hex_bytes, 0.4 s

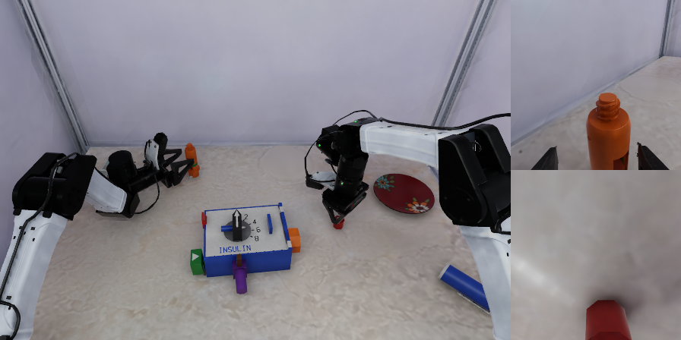R 210 622 566, 0 100 0, 71 0 70, 42. L -209 593 768, 75 -4 66, 66 3 -75, 57. Camera 665, 0 64 77, 100 0 0

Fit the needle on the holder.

7FA7FD84F8008008008FD8038008667EA80E811644
